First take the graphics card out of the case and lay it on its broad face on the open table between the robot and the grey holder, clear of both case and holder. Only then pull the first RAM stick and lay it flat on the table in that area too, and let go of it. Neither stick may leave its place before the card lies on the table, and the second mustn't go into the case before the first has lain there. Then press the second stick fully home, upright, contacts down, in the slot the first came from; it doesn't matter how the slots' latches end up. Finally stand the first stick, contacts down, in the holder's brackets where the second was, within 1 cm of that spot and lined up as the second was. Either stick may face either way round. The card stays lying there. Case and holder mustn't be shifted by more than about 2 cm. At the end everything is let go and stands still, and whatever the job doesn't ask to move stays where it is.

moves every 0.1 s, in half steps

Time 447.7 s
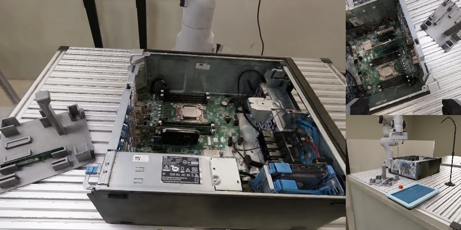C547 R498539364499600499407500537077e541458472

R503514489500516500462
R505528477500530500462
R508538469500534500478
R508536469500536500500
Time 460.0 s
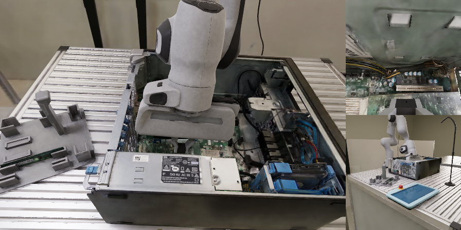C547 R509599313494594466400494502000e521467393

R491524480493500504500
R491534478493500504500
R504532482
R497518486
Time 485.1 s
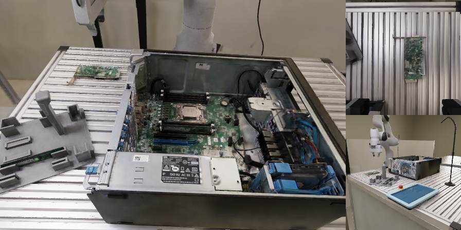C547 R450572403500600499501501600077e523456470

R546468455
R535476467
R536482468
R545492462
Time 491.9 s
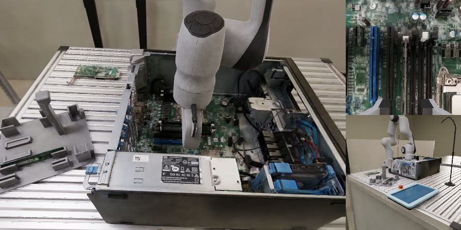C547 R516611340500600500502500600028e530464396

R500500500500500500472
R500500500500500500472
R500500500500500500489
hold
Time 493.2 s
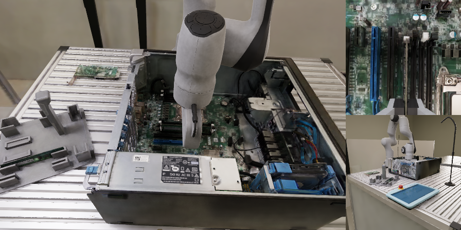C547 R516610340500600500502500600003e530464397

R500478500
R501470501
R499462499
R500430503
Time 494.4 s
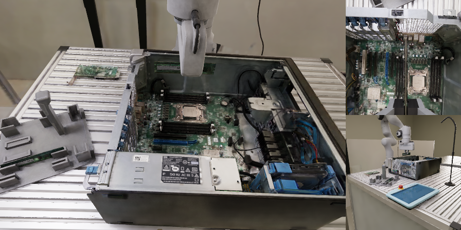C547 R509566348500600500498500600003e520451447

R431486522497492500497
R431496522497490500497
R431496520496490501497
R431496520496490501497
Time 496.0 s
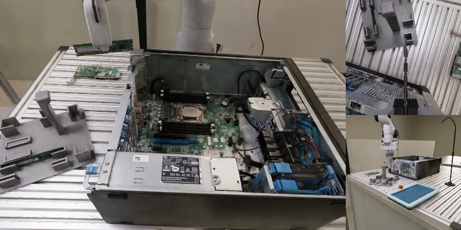C547 R462566364502600495473506596003e514453453

R421498521497492500497e497498475
R449496512497494500497
R454500511497494500497
R444500512499492501497
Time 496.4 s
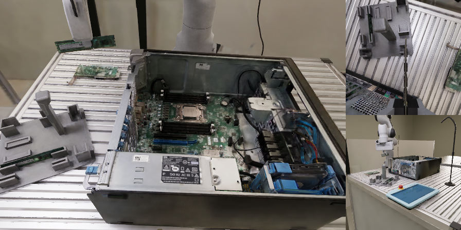C547 R451566368503600494467507594003e513452449

R423500523497492500497
R451498511
R459510508499494499497
R448522514497490500497
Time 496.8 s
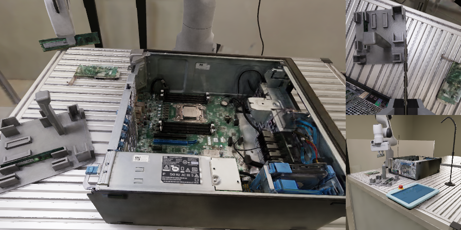C547 R440567371504600493462508592003e511453442

R437524517497492500497
R451534511494496500497
R463548503491498497497
R462552508490500499497
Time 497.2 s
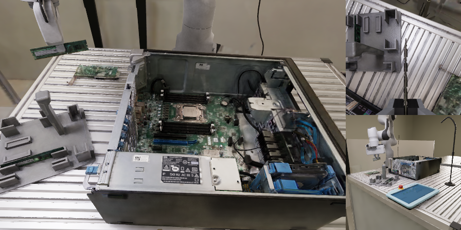C547 R431576375506599489459513590003e511455424

R469556503491502497497
R476558499491502497497
R477568506491500497497
R482542499493500499497
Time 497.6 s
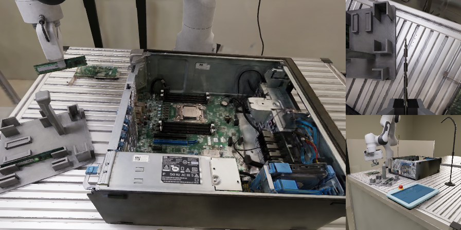C547 R427589376508598484460518590003e508462406

R483540497493500499497
R480550500491500497497
R477574506491500497497
R480550500
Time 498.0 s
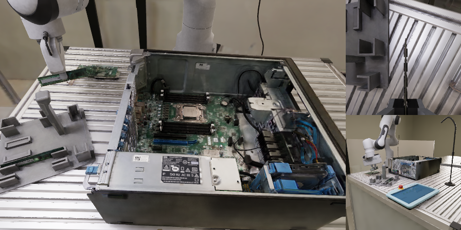C547 R424600378510597479460523588003e502468398

R483538495493502499497
R484538499493502499497
R482552507494500497497
R484544502496500499497
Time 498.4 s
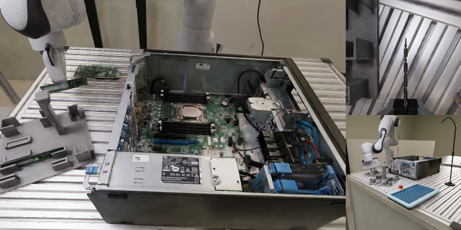C547 R422609378512596475460527588003e496474394

R487526493
R490516499497500500497
R492516500e482510502
R494514497
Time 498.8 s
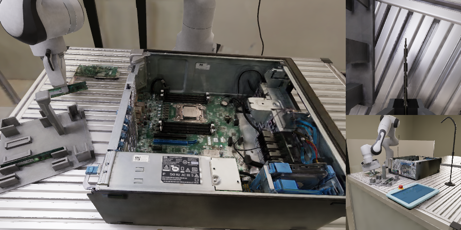C547 R421613378513596474460529587003e493477393

R496516499
R496516499
R496516496
R494516497
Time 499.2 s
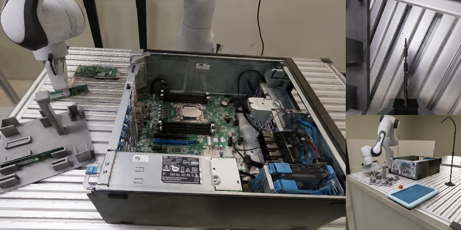C547 R421616378513596474460529587003e491479392

R493510499
R493504499
R494500497
R496500499
R496500499
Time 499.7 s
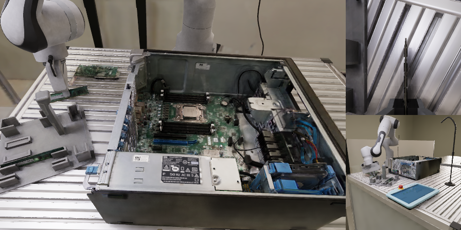C547 R421617378512596474460529587003e491480392

hold
hold
hold
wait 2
R500500500500500500540
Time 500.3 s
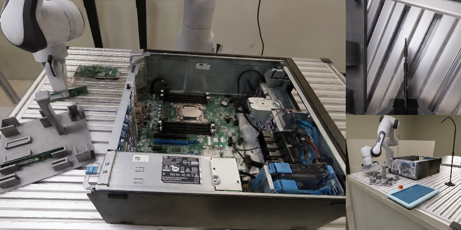C547 R421617378512596474460529587007e490480392

R500500500500500500540
R500500500500500500536
R500500500500500500515
hold
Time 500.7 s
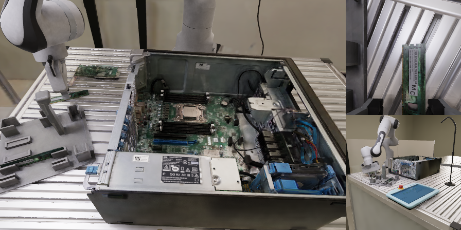C547 R421617378512596474460529587047e491479392

hold
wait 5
R500468500
R500438500504500501500
R503404503519500507500
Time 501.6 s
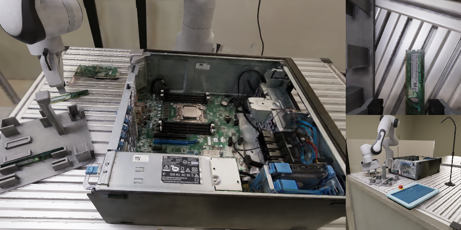C547 R419609378510597476460526588047e494475394

R507396504531500514500
R501410490537500516500
R497422480536502515500
R480450466521502507500
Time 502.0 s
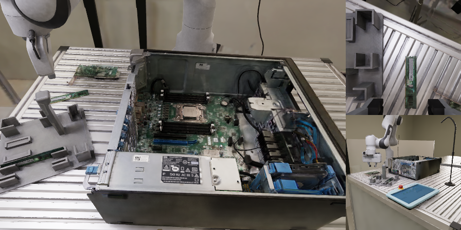C547 R418591374499600498459501591047e507468396

R472468451507500498500e501510487
R471488461e484514488
R470496460
R474500447
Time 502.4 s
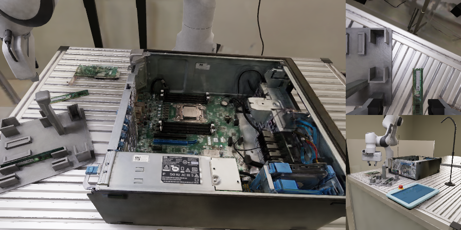C547 R413588364500600500458500591047e506471393

R468502433
R477502461
R484502462
R486502448
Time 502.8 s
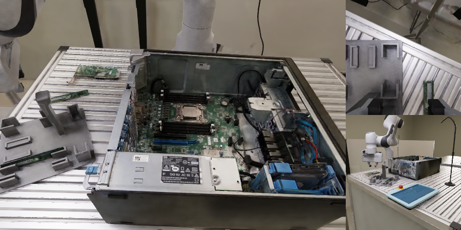C547 R408589354500600500458500591047e504476387

R485506430
R497514434
R513514440
R520514439
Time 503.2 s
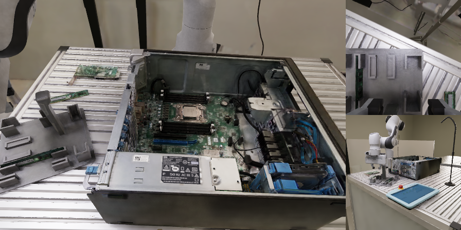C547 R409591340500600500458500591047e503482382

R524516437
R524518440
R526516444e503514489
R518510464e499508496
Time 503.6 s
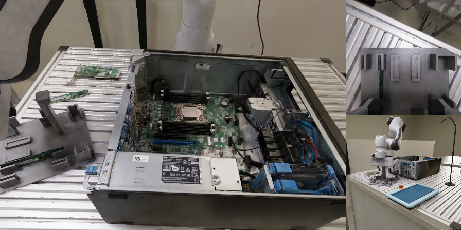C547 R414595327501600500458501591047e505487378

R512508473
R509508476
R514508469
R511506474
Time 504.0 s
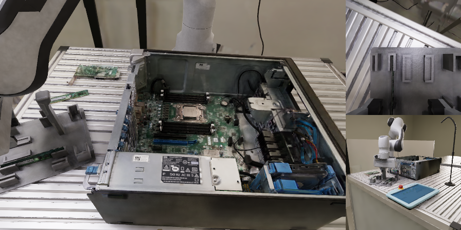C547 R417597321500600500458500591047e505489377

R508504483
R507502487
R505504489
R505502489
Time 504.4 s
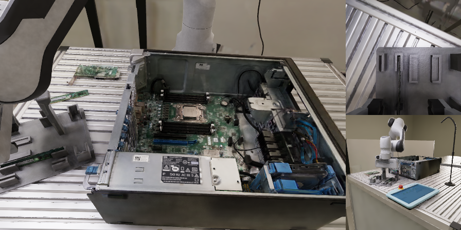C547 R418598319500600500458500591047e506490376

R505502489
R507502487
R503500491
hold
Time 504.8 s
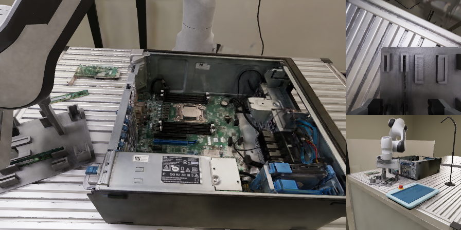C547 R419599316500600500458500591047e506491375

hold
hold
hold
hold
hold
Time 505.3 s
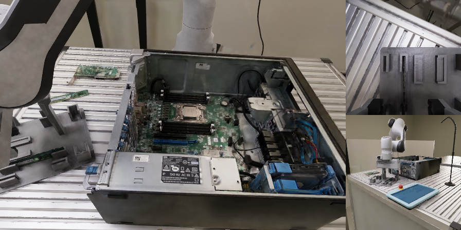C547 R419599317501600500459500591047e506491375

hold
hold
R511524503500500500470
R520546505500502500470
R516542504500500503486
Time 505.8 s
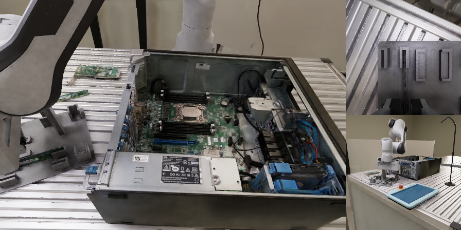C547 R422604317501600501459500591012e506492374

R507534501500500503508
R503526500
R503534503
R501524499
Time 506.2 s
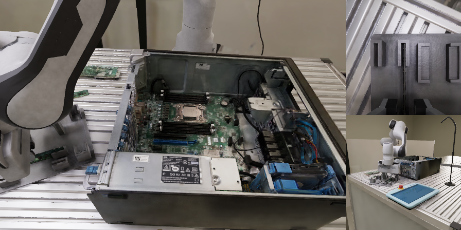C547 R423610318500600501459499591017e506495372

R500516497
R499514499
R500520500
R497518497
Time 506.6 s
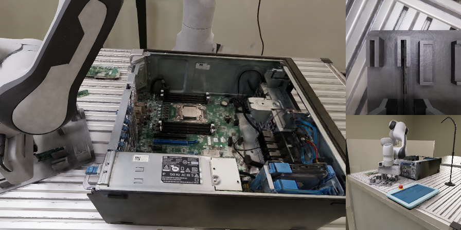C547 R423613318500600501459499591017e506497372

R499516496
R497516497
R499516499
R499508499
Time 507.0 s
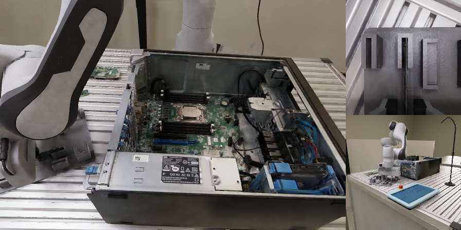C547 R423615318500600501459499591017e505498371

hold
hold
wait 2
R499502499497500500483
R499502499499500501483
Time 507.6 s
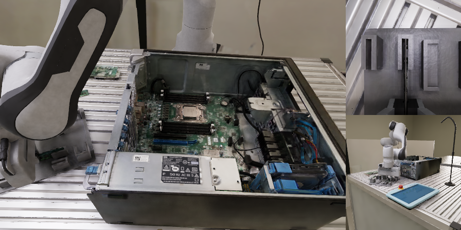C547 R423616318500600500459500591003e505499371

hold
hold
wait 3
R501482501
R501462501
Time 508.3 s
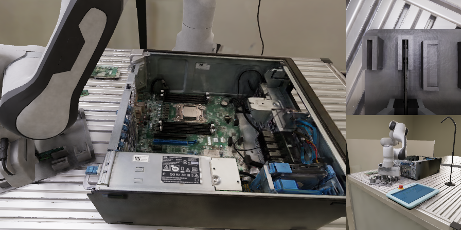C547 R423614317499600500459500591003e505497371

R501436501
R501426501
R500410503
R501396501
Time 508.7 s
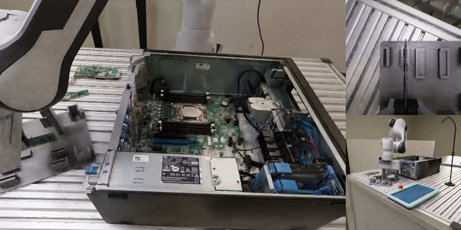C547 R422598317499600500459500591003e509488376

R517390503
R533398504
R548410505e529436550
R557410505e529436556
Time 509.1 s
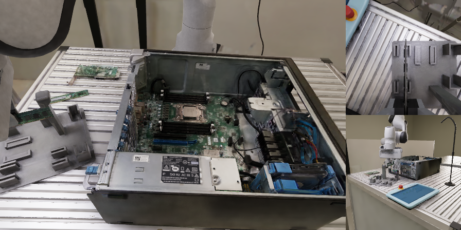C547 R430577317499600500459500591003e515476385

R565424513501502499497
R575442517501506499497
R575472520500510500497
R570484520500510500497
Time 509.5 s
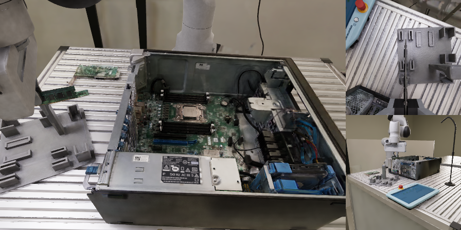C547 R445567320500600500464500593003e521465396

R556492523500510500497
R557492522500510500497
R564496520499512501497
R570498523500512500497
